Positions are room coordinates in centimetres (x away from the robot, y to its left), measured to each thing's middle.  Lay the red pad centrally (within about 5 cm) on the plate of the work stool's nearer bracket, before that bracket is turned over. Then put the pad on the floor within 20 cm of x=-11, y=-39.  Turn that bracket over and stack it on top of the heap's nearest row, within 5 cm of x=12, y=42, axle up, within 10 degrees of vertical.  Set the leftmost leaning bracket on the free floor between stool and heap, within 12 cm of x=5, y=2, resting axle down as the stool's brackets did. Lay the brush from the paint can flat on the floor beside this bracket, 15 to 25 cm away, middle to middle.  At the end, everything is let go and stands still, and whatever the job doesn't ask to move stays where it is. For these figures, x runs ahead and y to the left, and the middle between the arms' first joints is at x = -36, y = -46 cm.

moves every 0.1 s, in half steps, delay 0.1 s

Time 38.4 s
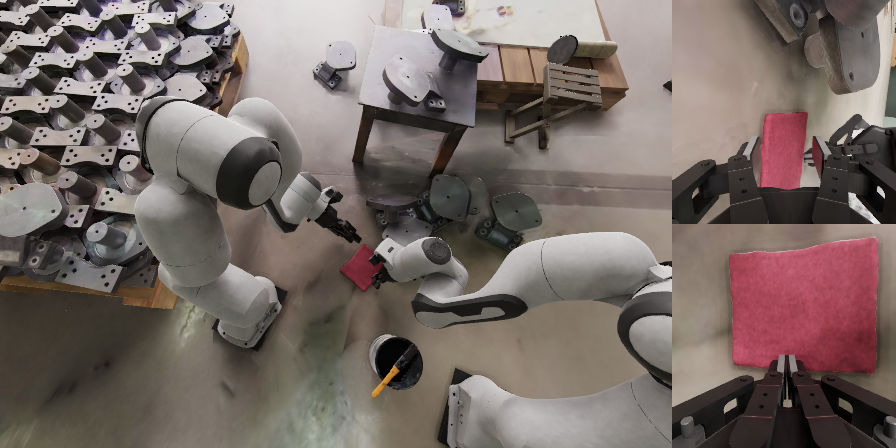C570 R532735287470595496565524572001e616593252 L516728318573552456545415473045e453583308

R508520490 L514520490
R512522486494500498499 L508516494
R518524482492500498499 L506512498
R522526478492500496499 L504512498
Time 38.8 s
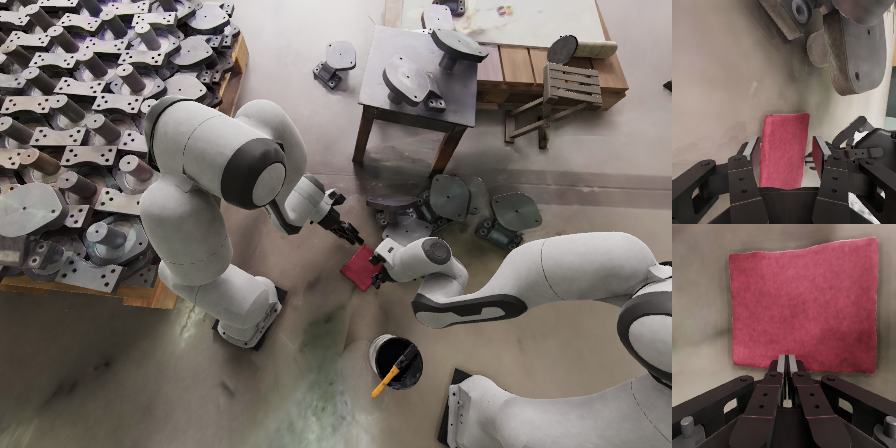C570 R532735287470595496565524572001e616593252 L518729317573552455545415473045e455584309

R524526474492500496499 L506510498
R530526470492500496499 L504510498
R534526466492500496499 L504508498
R534526466492500496499 L500504500
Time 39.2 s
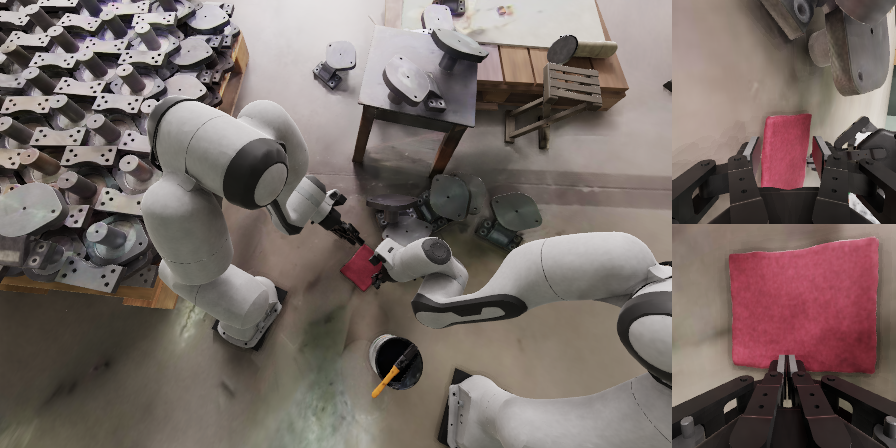C570 R532735287470595496565524573001e616593252 L518730316572553455545415473045e455585310

R538526462492500496499 L498502502
R542526460492500496499
R542526458492500496499
R544526458490500494499
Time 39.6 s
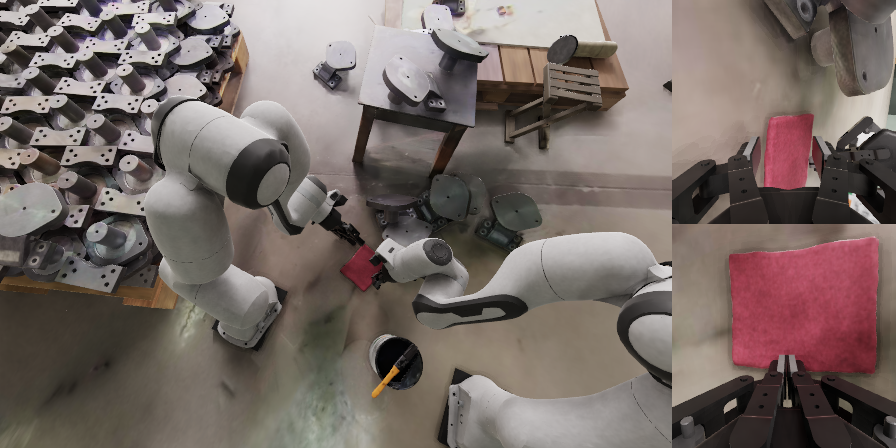C570 R532735287468595497564524573001e616593252 L518731317572553455546415472045e456585310

R544526458490500494499
R542526458490498492499 L500496498
R540526460490498492499 L500496498
R538526462490498492499 L500496498
R538526462490498492499 L500496498
R538526462490498492499 L500496498
R538526462490498492499
R538526462490498492499
R538526462490498492499
R538526462490498492499
R538526462490498492499
R538526462490498492499
R538526462490498492499
R538526462490498492499
R538526462490498492499
R538526462490498492499
R538526462490498492499
R538526462490498492499
R538526462490498492499
R538526462490498492499
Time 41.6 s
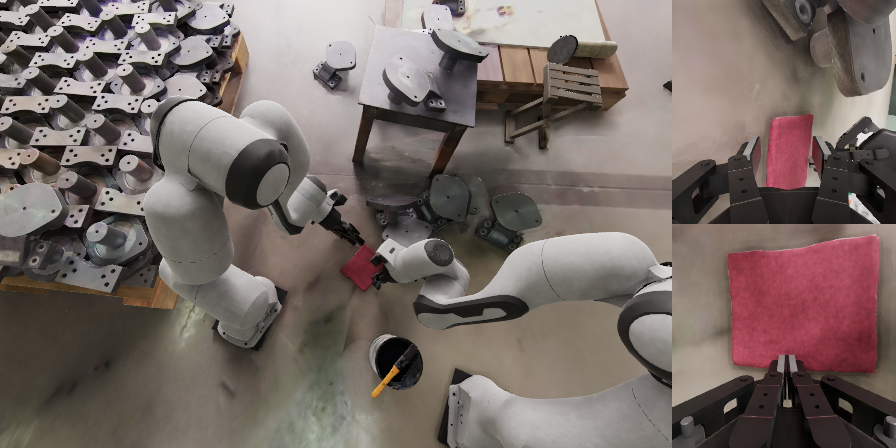C570 R532735287468595497564524572001e616593252 L518730317572553455545415472045e456585310

R538526462490498492499
R538526462490498492499
R538526462490498492499
R542526460490498492499
R544526458490498492499
R546526456490498492499
R548526453490498492499
R548526453490498492499
R548526453490498492499
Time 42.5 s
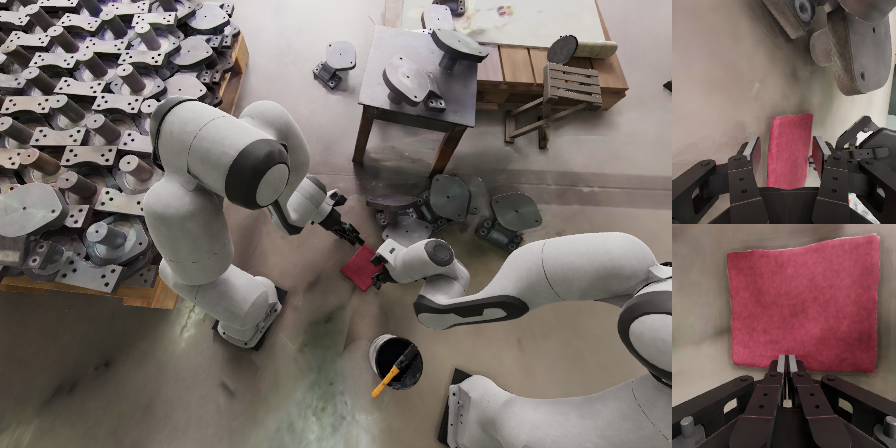C570 R532735287468595497564524573001e616593252 L518730316572553455545415472045e456585310

R546526454490498492499
R546526454490498492499
R546526454490498492499
R546526456490498492499
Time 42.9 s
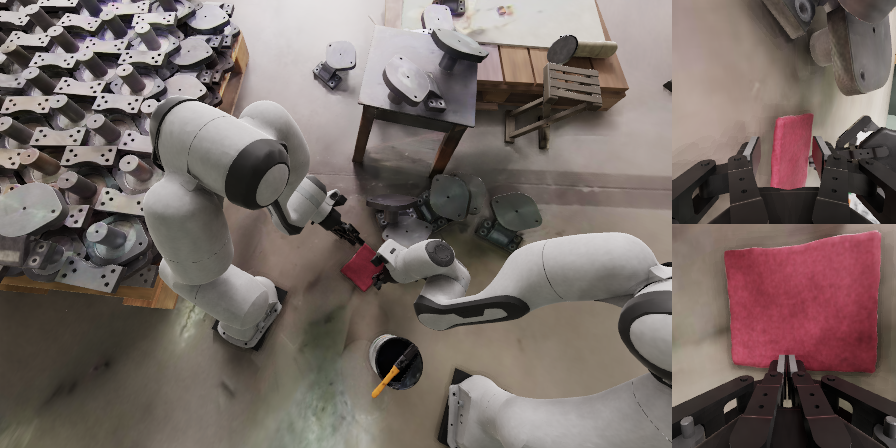C570 R533735287468595497564524572001e616593252 L518730316572553455545415472045e456585310

R546526456490498492499
R546526456490498492499
R544526456490498492499
R544526456490498492499
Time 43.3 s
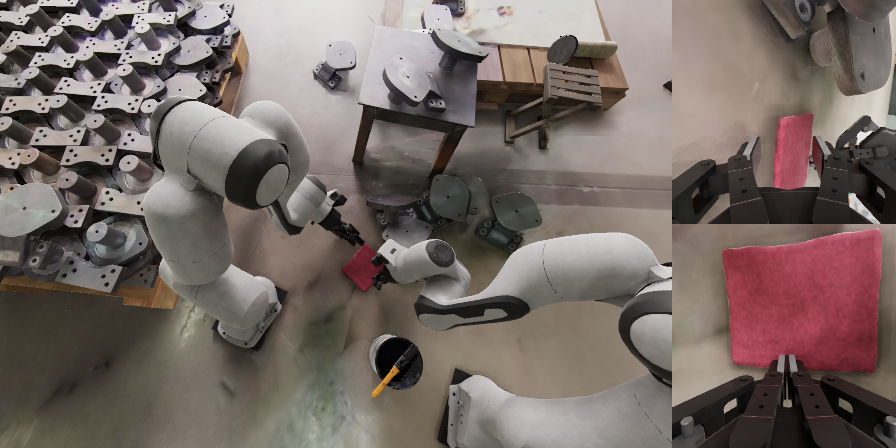C570 R533735287468595497564525572001e616593252 L518730316572553455545415472045e456585310

R546526454490498492499
R549526451490498492499
R551526449490498492499
R551526447490498490499
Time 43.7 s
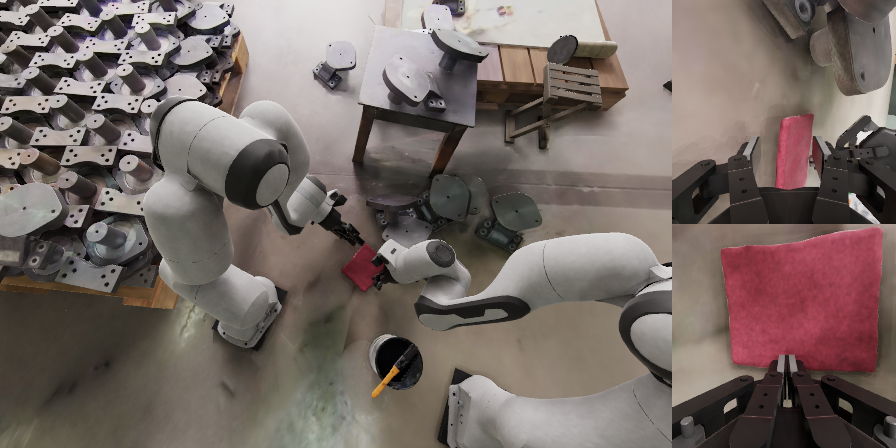C570 R533735286467594497564525572001e616593252 L518730316572553455545415472045e456585310

R551526449490498490499
R551526449490498490499
R549526451490498490499
R547526451490498490499
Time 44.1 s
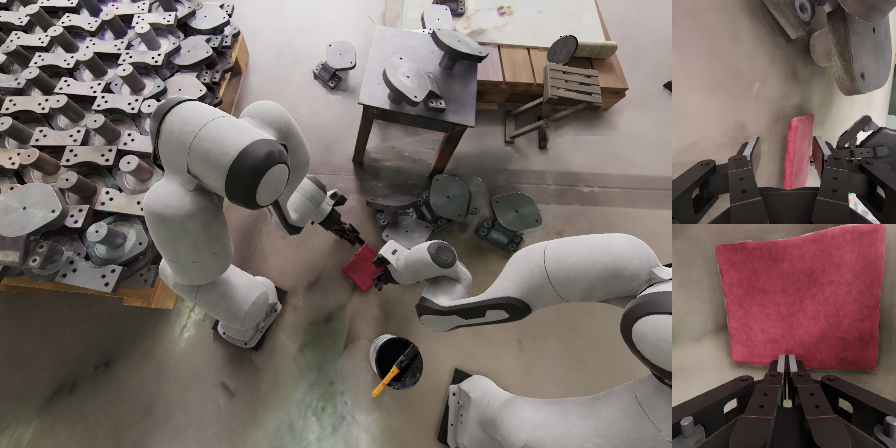C570 R534735286467594497564525572001e617593252 L518730316572553455545415472045e456585310

R548526453490498490499
R546526454490498490499
R546524454490498490499
R546524456490498490499
R546524456490498490499
R546524456490498490499
R546524456490498490499 L512502492
R546524456490498490499 L522502484
R546524456490498490499 L534502476
R546524456490498490499 L542504472
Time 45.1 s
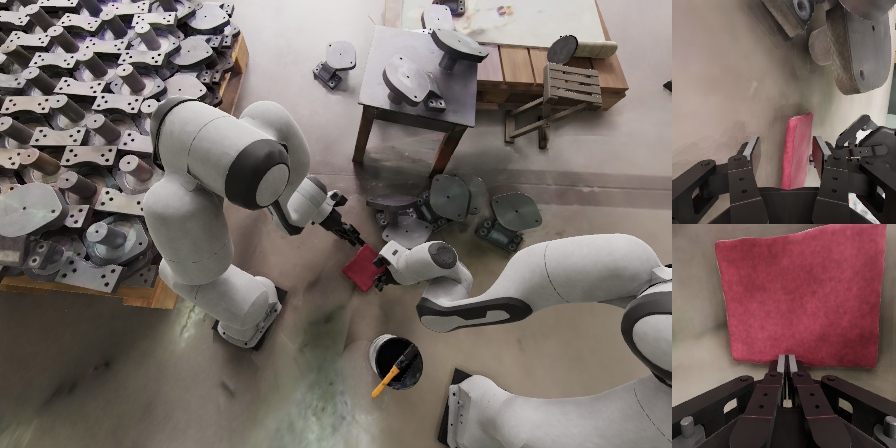C570 R534735286467594497565525572001e617593252 L519730315572553454545415472045e456585309

R544524456490498490499 L546506470
R544524456490498490499 L546508472502496500500
R544524456490498490499 L536510480504496502500
R544524456490498490499 L526514488504496502500
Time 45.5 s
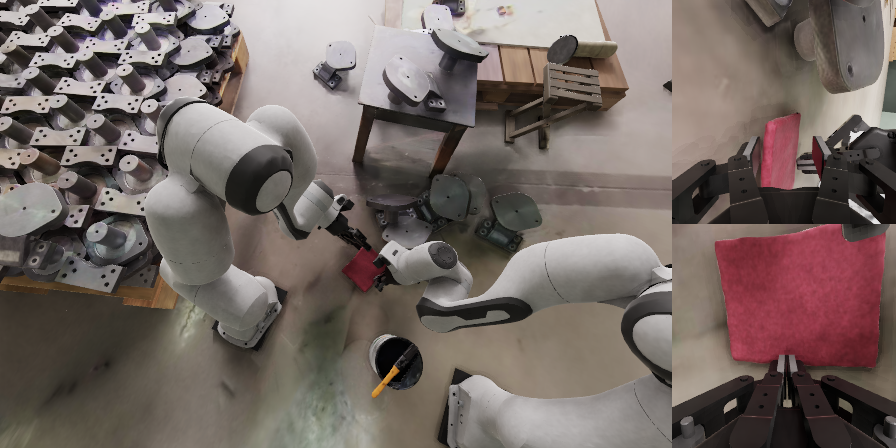C570 R534735285467594497565525572001e617593252 L525729310572551453544414474045e458585308

R544524458490498490499 L516514494504496502500
R542524458490498492499 L512514498504496502500
R538520464490498492499 L510514498504496502500
R532518470490498492499 L508514498
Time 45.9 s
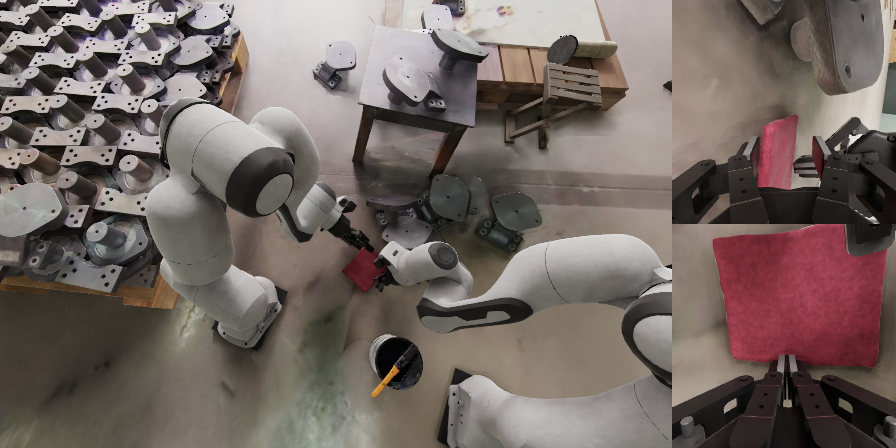C570 R534735285468595497565525572001e617593251 L526729310573551454544414474045e459585308

R520510482490498492499 L510512496508498500500
R508502494490498492499 L510508494510500498500
R506484498490498492499 L510504492514502496500
R502466502492498494499 L508500490516504494500
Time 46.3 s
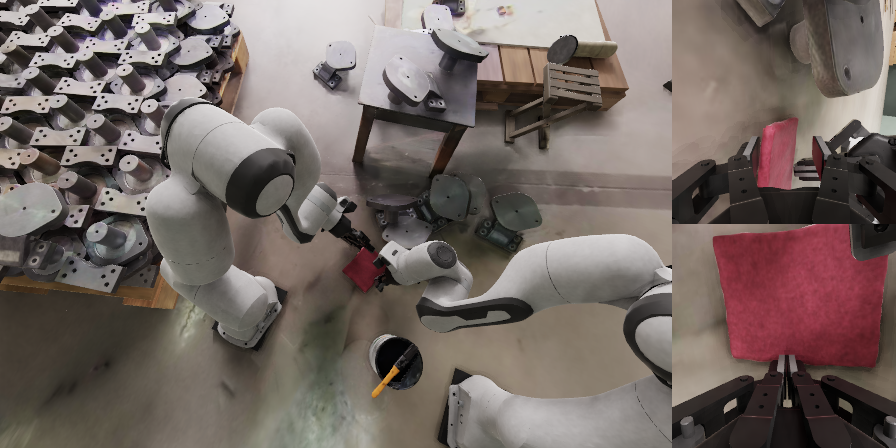C570 R535735285470595495565524572001e618592251 L527729310573551455543414473045e459585307

R504442498494500498499 L506496490516504494492
R510430496 L504494492514504496492
R518434492 L500494496512502496494
R526442486 L500492498512500498494
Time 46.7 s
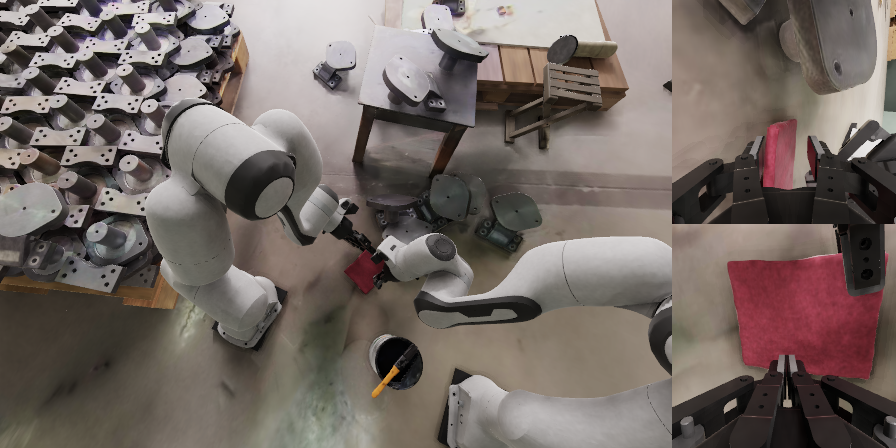C570 R533726286469595493566527571001e622591247 L529728308574550455540414469037e459584307

R530454480498496494499 L500494498510500498494
R528462478498494494499 L500494496508500500494
R528470478500494494499 L500494496508500500500
R526476480500496494499 L498496498508500500500
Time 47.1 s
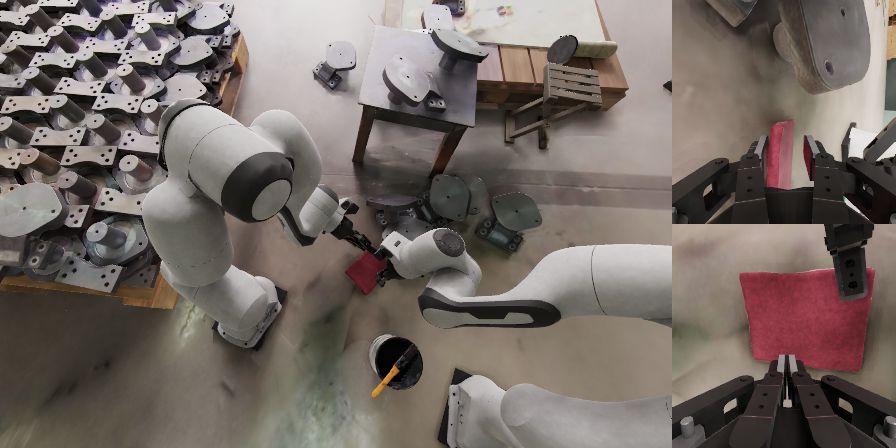C570 R534719286469595493566527571001e626588242 L529727308574550456539414468030e459583305

R524480478498496494499 L498496498506498500500
R524484480498496494499 L498498498506498502500
R522490482498496494499 L500494496506498502493
R522496482498496496499 L502490496506500502493
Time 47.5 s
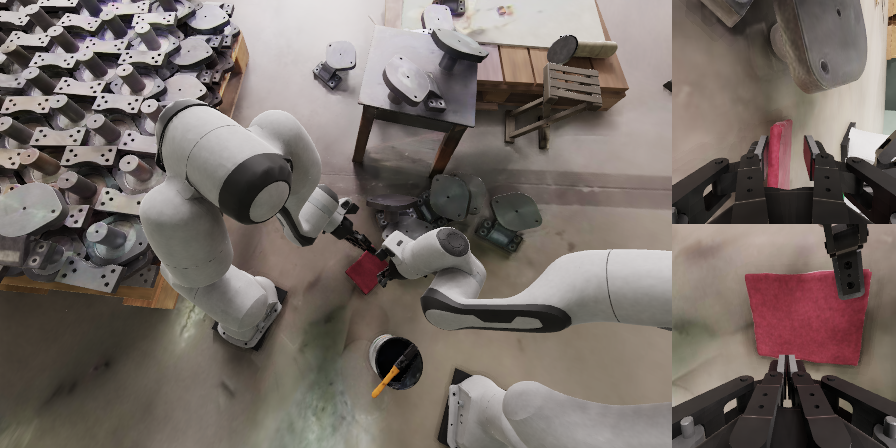C570 R534716286469595494566526571001e628586240 L529726308574550456539414467028e458583305

R520502482498496496499 L502490496506500502500
R520502482498496494499 L500494498
R518502484498496494499
R518502484498496496499
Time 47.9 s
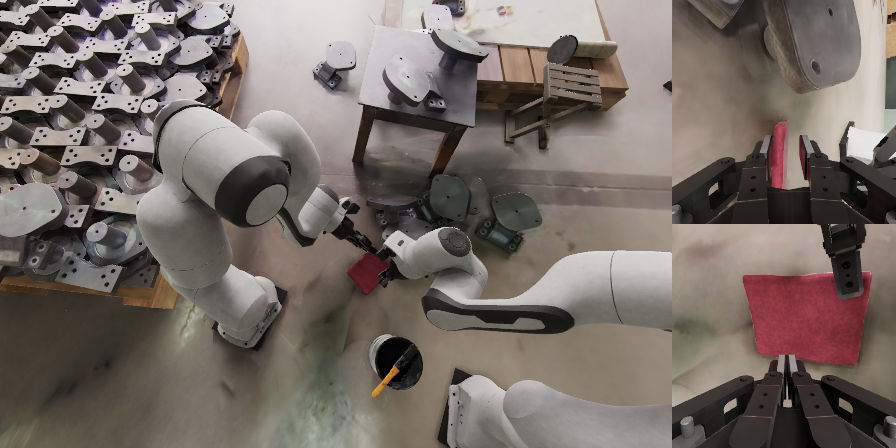C570 R535716285469595493566527571001e628586239 L529725308574550456538414466023e458582303

R516502488500496496499
R514502492
R508502496
hold
